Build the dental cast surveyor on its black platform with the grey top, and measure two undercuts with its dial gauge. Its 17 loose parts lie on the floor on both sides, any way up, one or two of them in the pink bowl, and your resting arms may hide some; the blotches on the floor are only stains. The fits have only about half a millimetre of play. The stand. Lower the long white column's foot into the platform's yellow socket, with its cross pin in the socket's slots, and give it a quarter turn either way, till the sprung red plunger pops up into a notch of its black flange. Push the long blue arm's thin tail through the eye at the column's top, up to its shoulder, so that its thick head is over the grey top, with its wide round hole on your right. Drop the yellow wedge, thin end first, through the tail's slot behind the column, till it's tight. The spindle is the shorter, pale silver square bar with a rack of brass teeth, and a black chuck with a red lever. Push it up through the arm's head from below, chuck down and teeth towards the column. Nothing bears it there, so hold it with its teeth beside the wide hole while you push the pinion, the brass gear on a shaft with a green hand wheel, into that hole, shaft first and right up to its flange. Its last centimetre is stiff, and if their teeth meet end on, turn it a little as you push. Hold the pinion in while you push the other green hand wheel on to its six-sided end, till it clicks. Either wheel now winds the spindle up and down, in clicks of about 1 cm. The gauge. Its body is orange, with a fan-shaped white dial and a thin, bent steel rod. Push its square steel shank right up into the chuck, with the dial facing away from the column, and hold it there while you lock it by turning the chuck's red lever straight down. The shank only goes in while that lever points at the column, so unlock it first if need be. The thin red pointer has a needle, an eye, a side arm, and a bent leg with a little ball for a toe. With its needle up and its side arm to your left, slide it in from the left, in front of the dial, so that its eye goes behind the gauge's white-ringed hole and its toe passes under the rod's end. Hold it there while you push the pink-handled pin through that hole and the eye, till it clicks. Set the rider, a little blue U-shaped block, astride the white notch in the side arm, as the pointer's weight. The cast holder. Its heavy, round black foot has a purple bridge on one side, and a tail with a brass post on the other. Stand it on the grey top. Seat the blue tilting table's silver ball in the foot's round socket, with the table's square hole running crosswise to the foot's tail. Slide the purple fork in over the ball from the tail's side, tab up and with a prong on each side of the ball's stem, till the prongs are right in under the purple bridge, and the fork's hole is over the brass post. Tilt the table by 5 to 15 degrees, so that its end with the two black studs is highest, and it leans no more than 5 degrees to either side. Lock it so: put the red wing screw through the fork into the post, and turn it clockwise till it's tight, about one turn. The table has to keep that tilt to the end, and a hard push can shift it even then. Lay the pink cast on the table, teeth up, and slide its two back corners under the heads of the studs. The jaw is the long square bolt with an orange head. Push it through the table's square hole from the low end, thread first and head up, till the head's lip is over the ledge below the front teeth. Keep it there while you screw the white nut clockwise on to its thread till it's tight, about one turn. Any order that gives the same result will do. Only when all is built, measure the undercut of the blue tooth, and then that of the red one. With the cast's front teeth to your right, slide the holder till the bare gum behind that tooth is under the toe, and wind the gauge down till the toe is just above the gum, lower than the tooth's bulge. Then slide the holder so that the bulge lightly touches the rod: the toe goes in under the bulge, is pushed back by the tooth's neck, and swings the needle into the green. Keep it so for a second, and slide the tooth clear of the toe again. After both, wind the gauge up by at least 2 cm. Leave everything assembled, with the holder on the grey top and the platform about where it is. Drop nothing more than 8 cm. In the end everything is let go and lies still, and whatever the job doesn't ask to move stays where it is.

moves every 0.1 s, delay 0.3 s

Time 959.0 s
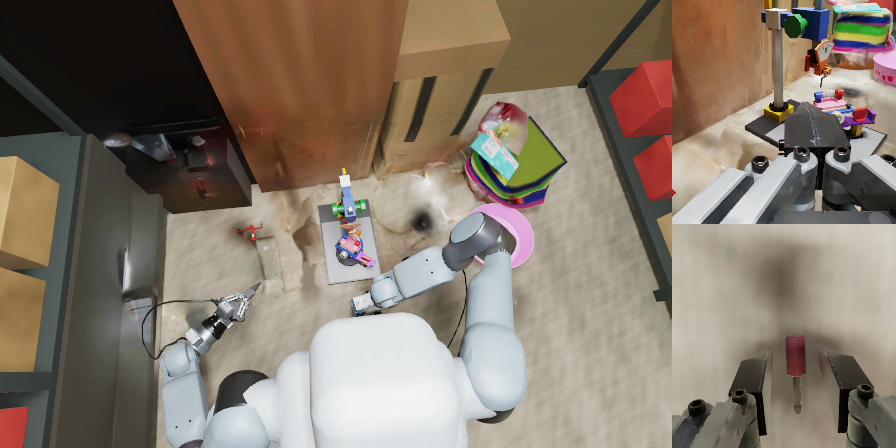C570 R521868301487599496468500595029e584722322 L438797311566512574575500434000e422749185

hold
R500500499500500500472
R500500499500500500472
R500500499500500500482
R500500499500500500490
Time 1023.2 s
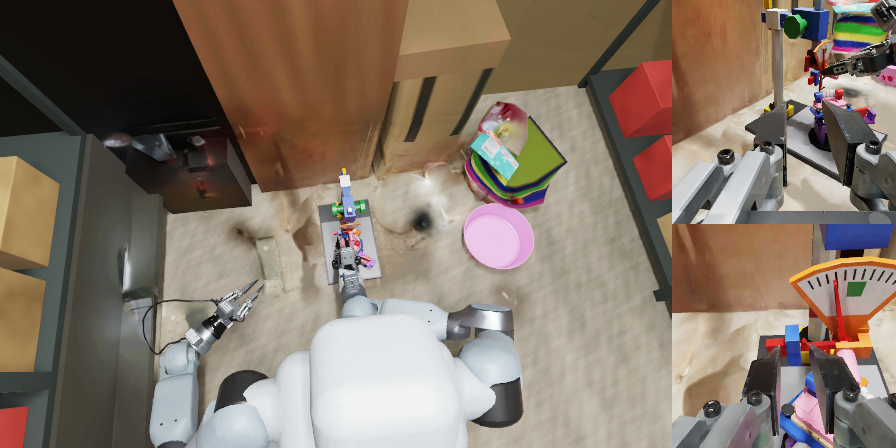C570 R498821354483543589598499520019e596761273 L438797311566512574575500434022e409740186

R519514486499489499500
R517512487499488500500
R514512483500484501500
R521513489500489498500
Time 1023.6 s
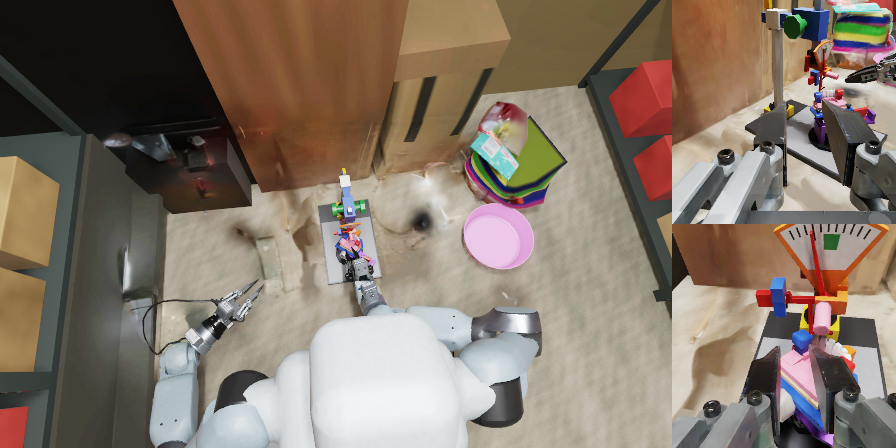C570 R505825345470544585594498535019e610754271 L438797311566512574575500434022e409740186

R518513488500489499500
R516513485500485500500
R521515489500489498500
R519514489500489499500
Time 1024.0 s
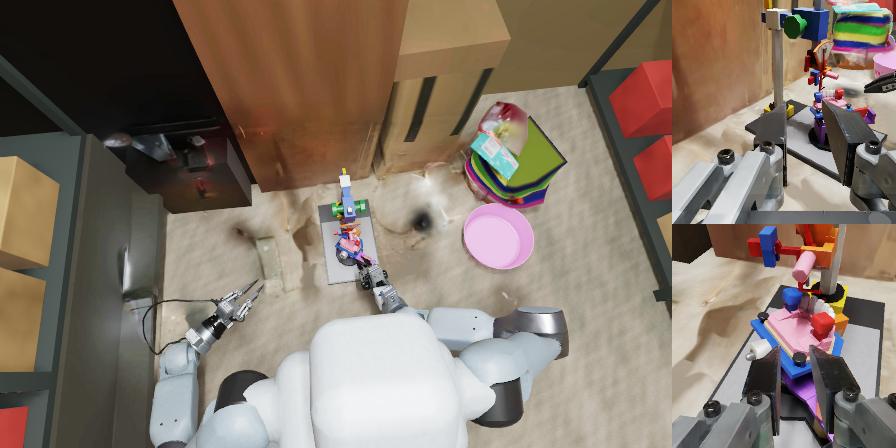C570 R511830339455545577586499551019e620746270 L438797311566512574575500434022e409740186

R517514484500485500500
R521515489500489498500
R520515491500489499500
R517515486500485500500
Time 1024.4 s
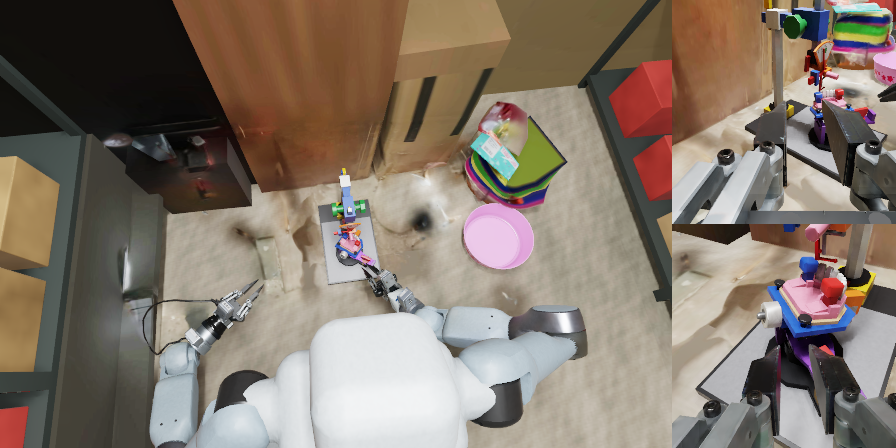C570 R518836332441545567575500567019e627739270 L438797311566512574575500434022e409740186

R521516491500489498500
R513520505500493498500
R503524514500494500500
R503525518501495500500
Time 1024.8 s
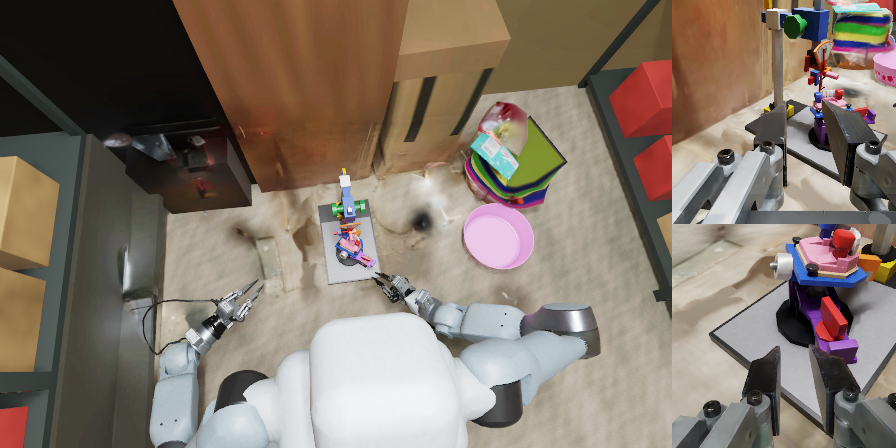C570 R527842327430546554561500579019e630735271 L438797311566512574575500434022e409740186

R502520518
R500515517
R496510514e490512498
R496507512e492511496
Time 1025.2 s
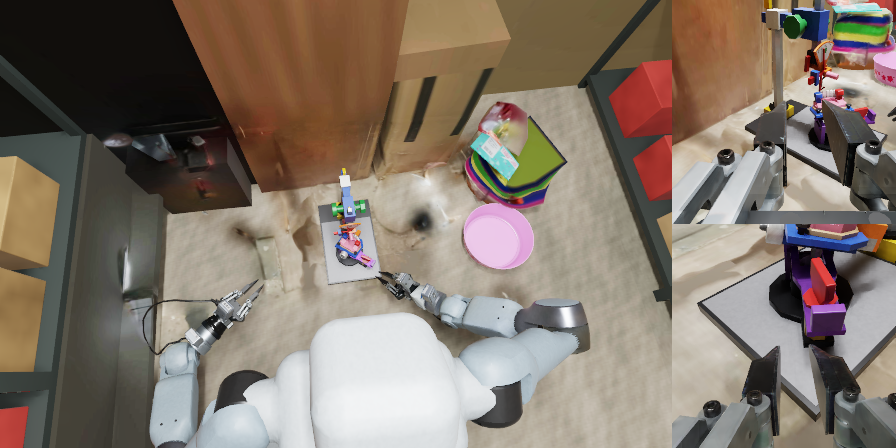C570 R530851330426547548555500584019e626738273 L438797311566512574575500434022e409740186

R497507509
R497506507
R496504507
R496503507
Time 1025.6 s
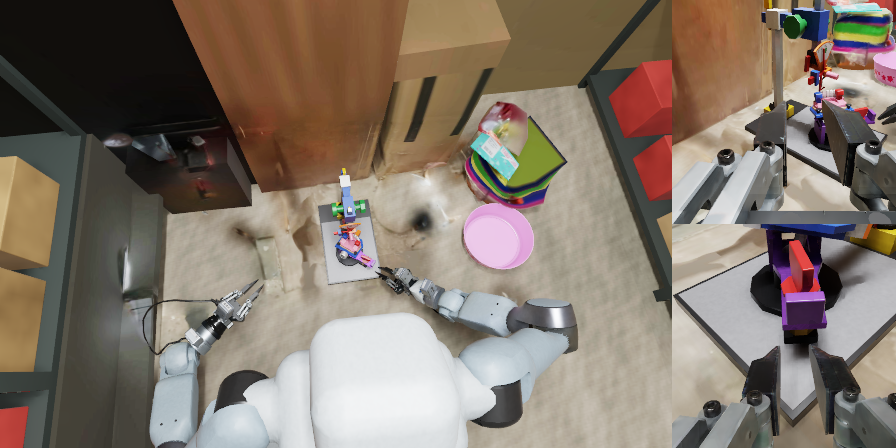C570 R530856335426547548555499584019e622742273 L438797311566512574575500434022e409740186

R496503508
R496502507e495507495
R496500505e497505495
R497500502
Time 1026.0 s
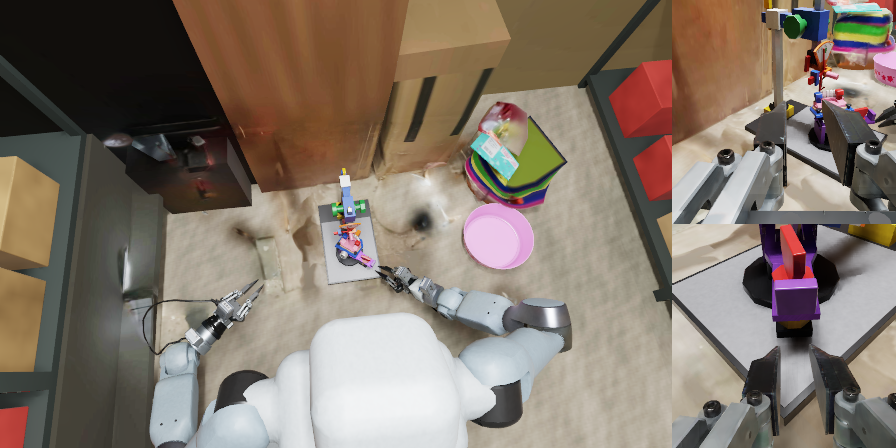C570 R530859337426548548555499584019e620744274 L438797311566512574575500434022e409740186

R496500500
R496499500
R496499500
R496499501
